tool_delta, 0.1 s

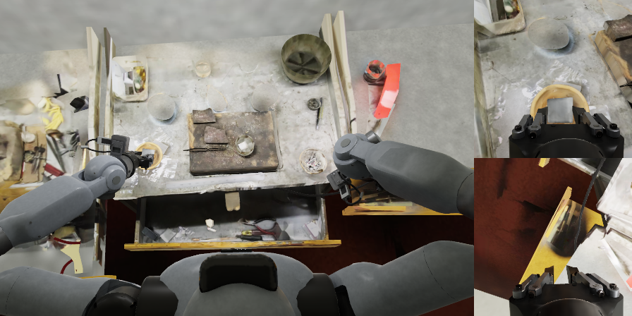R 412 961 286, 52 85 9, -41 16 90, 20. L -293 1101 412, 12 86 50, 98 -1 -21, 39. Camera 1150, 0 94 34, 100 0 0

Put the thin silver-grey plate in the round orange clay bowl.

R500500500500500500500 L493500507500500500461
